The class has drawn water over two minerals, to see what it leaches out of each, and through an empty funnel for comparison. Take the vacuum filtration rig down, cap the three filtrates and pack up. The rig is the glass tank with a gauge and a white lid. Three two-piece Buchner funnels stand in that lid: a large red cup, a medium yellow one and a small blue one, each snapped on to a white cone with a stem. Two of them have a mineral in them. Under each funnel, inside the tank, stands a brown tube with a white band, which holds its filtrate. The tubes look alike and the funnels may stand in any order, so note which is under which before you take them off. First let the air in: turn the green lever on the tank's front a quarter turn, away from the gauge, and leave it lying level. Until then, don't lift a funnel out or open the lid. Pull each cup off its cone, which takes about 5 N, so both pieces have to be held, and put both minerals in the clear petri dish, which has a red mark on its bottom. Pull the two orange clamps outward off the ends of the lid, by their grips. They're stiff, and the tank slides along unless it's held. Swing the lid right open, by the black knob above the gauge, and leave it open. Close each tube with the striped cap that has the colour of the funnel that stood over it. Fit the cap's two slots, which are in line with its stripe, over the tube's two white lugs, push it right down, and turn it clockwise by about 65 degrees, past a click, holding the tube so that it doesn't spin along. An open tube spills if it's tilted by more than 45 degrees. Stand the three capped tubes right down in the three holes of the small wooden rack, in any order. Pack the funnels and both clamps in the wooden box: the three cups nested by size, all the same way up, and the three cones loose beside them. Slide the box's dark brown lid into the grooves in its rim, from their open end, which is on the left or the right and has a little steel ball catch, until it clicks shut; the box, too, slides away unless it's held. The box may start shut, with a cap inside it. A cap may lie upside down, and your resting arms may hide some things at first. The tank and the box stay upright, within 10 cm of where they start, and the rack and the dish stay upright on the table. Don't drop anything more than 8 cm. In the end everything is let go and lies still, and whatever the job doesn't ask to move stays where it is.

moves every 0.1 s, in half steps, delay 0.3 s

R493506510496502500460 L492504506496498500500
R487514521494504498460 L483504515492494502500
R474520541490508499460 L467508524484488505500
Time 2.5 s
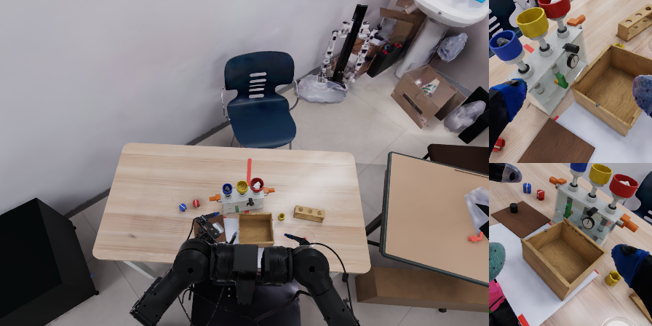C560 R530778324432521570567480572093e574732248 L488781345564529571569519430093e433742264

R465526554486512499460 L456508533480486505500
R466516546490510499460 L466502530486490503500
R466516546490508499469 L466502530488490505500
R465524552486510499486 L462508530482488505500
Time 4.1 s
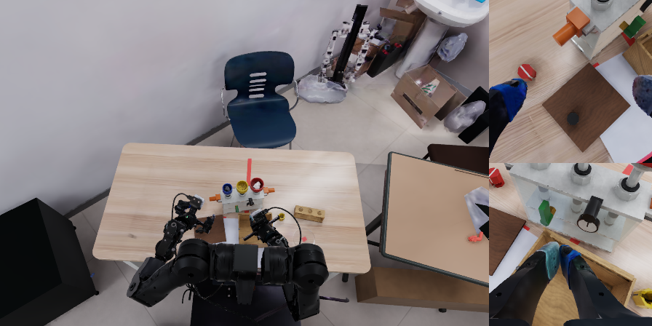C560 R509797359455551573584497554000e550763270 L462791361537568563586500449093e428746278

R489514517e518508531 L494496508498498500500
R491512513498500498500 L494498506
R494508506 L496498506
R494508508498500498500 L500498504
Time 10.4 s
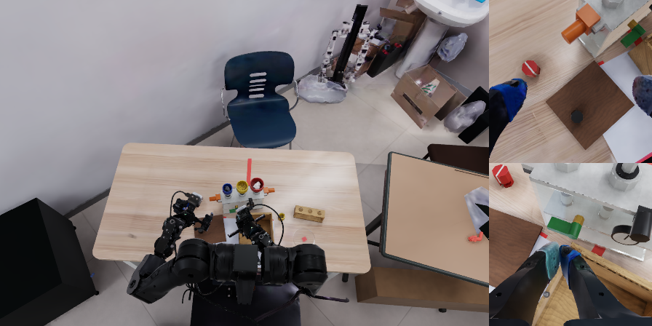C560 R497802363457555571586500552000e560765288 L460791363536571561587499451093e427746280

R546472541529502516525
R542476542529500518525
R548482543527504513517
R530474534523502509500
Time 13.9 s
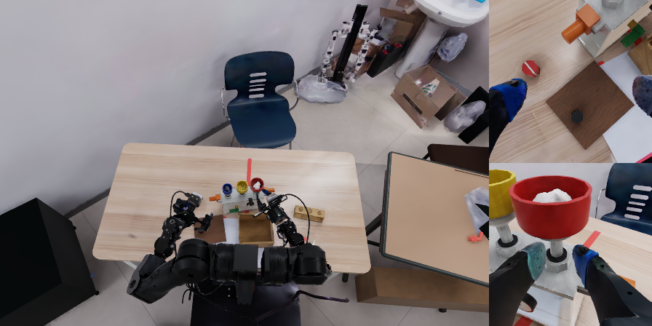C560 R518793386449508586586500551024e565763297 L460791363536571561587499451093e427746280

R494506504
R492506508
R492506508
R494504506
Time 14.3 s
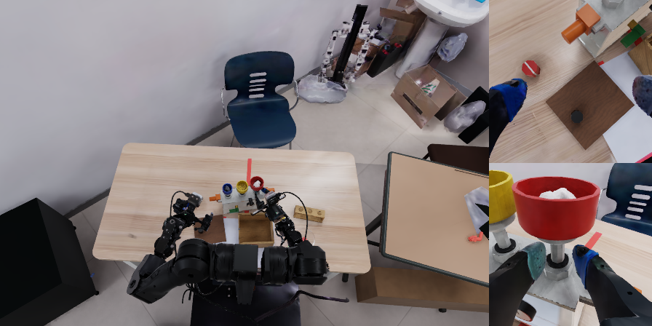C560 R516793388449509586586500551024e563764300 L460791363536571561587499451093e427746280

R498504502
hold
hold
R498502500500500498476
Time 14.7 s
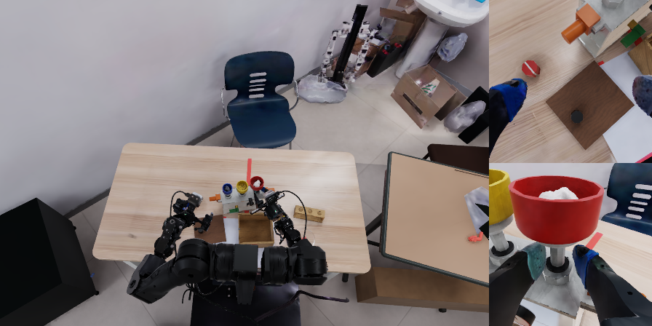C560 R515794390449509586586500551024e562764301 L460791363536571561587499451093e427746280

R498504500500500498476
R498498500502500500487
R500496502502500502487
R500498502502500500488
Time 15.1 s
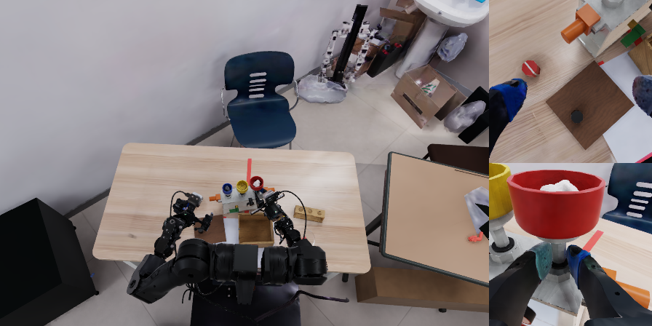C560 R515794390449511585586500551013e562764301 L460791363536571561587499451093e427746280

hold
hold
hold
hold
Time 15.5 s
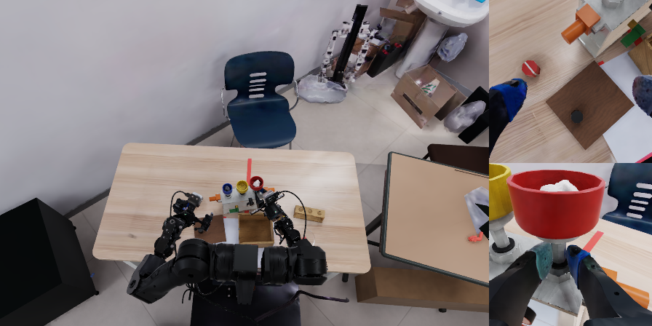C560 R515794390449510585586500552013e562764301 L460791363536571561587499451093e427746280

R500498500502500502490
R500498500504500504490
R500496498508500506490
R502494498510500505490
R502480498506500504490
R502468496
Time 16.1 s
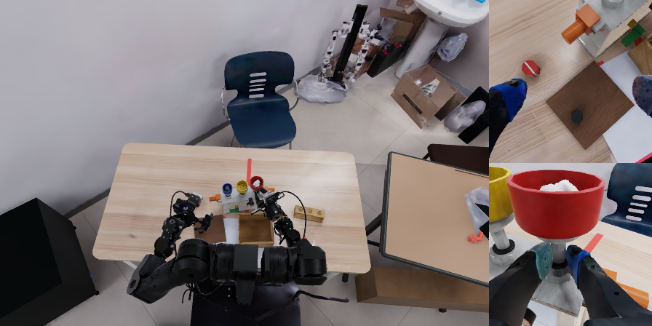C560 R515794390449507586586500551013e562764301 L460791363536571561587499451093e427746280

R500460494
R500462494
R504486494
R504500494
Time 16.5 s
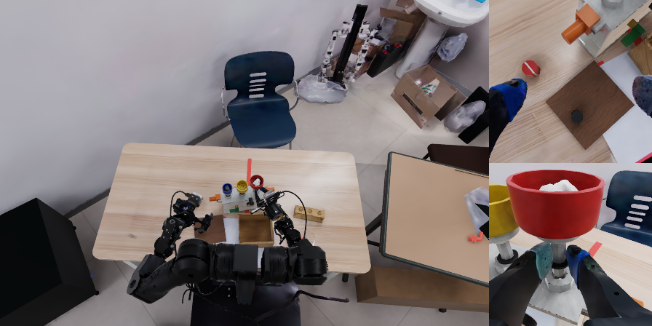C560 R514789390448503585585499552013e563764301 L460791363536571561587499451093e427746280

R506510494
R506510494
R504508496
R504506498
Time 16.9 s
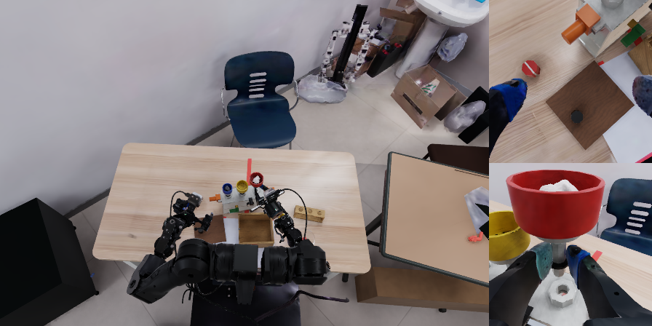C560 R514784390448501585585499552013e564763300 L460791363536571561587499451093e427746280

R502504498
R502504498
hold
hold
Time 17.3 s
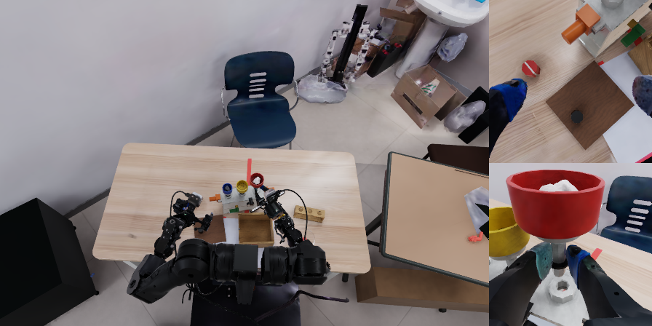C560 R514785389448502585585499552013e564763299 L460791363536571561587499451093e427746280

hold
R503498488498500500490
R505496474494500498490
R520500455493498490490
R531502444493496486490
R528502458495498488490
